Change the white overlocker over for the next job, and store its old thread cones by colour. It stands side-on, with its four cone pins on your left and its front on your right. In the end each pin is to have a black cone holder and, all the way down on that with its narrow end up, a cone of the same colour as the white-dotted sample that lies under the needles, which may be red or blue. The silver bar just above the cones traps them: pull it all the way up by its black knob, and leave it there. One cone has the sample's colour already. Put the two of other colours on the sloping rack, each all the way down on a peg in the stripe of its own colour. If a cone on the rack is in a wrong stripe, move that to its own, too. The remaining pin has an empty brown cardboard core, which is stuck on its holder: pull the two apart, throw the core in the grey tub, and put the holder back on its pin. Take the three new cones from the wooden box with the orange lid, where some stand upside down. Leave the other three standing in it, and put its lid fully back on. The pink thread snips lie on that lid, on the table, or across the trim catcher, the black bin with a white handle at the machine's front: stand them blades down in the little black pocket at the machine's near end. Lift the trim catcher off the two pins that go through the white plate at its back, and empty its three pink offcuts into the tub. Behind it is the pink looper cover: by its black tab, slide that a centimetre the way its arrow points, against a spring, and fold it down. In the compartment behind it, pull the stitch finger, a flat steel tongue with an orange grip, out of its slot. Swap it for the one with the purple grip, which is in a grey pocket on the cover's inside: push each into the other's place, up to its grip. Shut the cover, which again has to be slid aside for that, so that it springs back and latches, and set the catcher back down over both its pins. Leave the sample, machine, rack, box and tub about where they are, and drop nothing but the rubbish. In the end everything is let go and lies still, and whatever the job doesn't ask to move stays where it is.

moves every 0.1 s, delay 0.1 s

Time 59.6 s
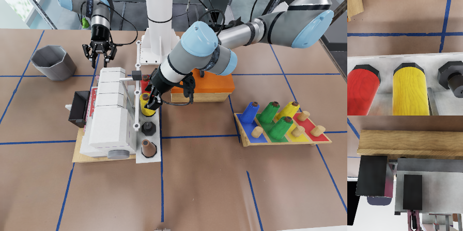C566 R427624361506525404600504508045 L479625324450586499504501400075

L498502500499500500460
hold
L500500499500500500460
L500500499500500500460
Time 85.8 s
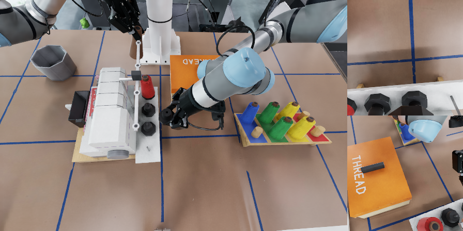C566 R473585363544589487475498403031 L499624302450587501499500400060

R385522534503497516490 L453509427499491500490
R385524534504497516490 L457511444499493500490
R386526534504497516490 L468508463500495500490
R387528534504497516490 L479505478
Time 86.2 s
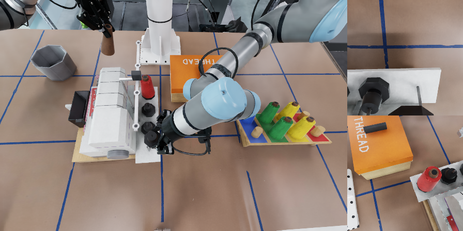C566 R446590371532594490478497403031 L488627283451587496507500400060

R387530534504497516490 L486502490
R388531534504497516490 L492500496
R389534534504497516490 L495499498
R390536534504496516490 L496499499
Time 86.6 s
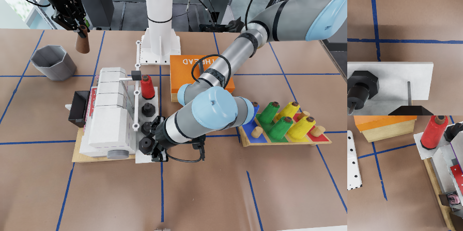C566 R418598379519598494480498402031 L485628279451587496509500400060

R391538533504496515490 L497499500
R391540533504496515490 L498499500
R393543533504497514490
R393547532504497514490
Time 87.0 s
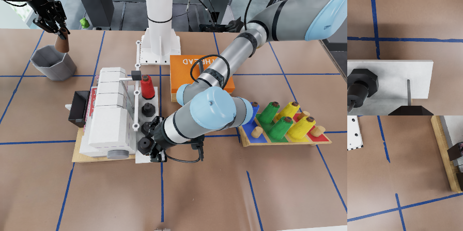C566 R392607386507600497483498401031 L484628279451587496509500400060

R399553531504497513490
R405559530503497512490
R417567528502498509490
R427573526502499507490
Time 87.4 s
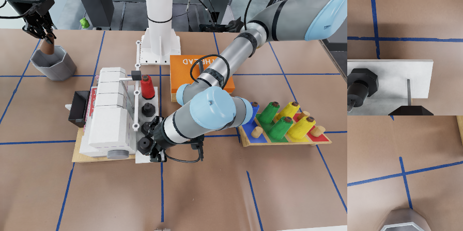C566 R368620394496600500486500401031 L484628279451587496509500400060

R442569522501499504490
R454562518
R469544513
R480528508
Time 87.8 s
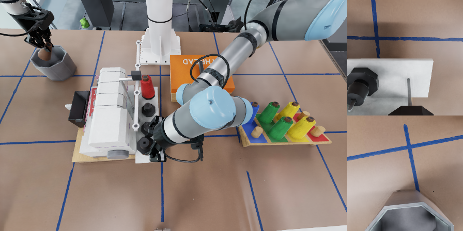C566 R353638399492600501487500401031 L483628279451587496509500400060

R488516505500500501524
R493508503500500501524
R496504501500500501524
R497502501500500500524
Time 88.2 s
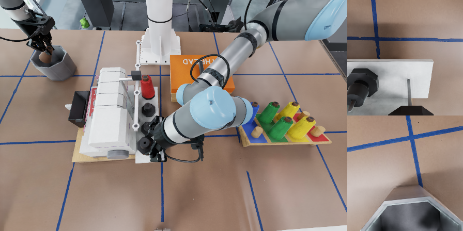C566 R351641400492600501487500401033 L484628279451587496509500400060

R498501501500500500520
R499500500500500500505
hold
hold
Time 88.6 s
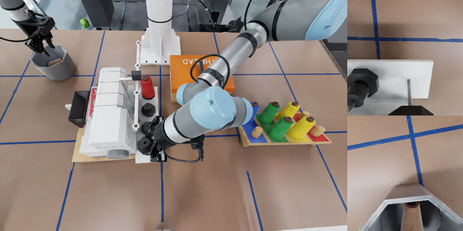C566 R350642401492600501487500401055 L484628279451587496509500400060

hold
hold
hold
hold
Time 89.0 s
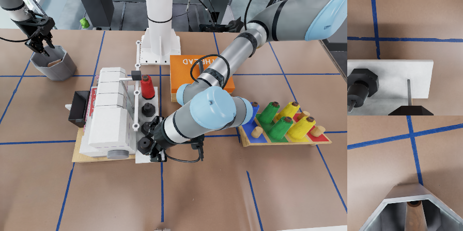C566 R350642401491600501487500401055 L484628279451587496509500400060

hold
hold
L500503500
L500506500
L500509500
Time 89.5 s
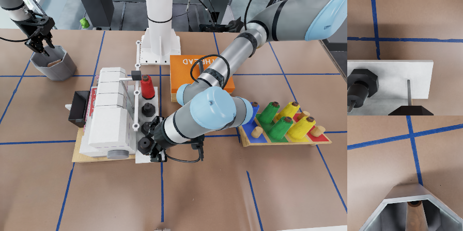C566 R350642400491600501487500401055 L484628279451587496509500400060

L499511501
L498513501
L498513501
L497512501
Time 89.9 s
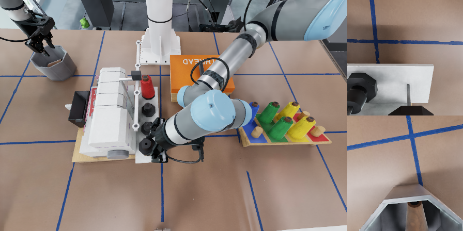C566 R350642400492600501487500401055 L485631279451587496509500400060

L498514502
L499512502
L500509501
L500506500
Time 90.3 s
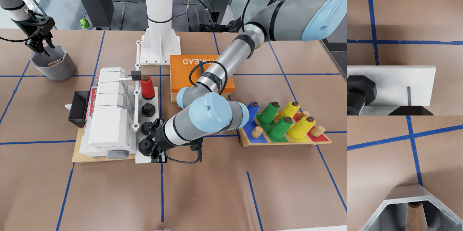C566 R350642400492600501487500401055 L484633279451587496509500400060

L500503500
L500502500
hold
hold
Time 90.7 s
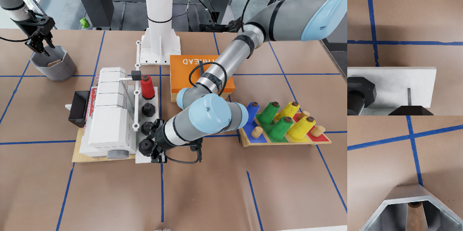C566 R350642400492600501487500401055 L484634279451587496509500400060

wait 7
L500507500
L500512500
L500517500
L500520500
L500522500500500499490
L500523500
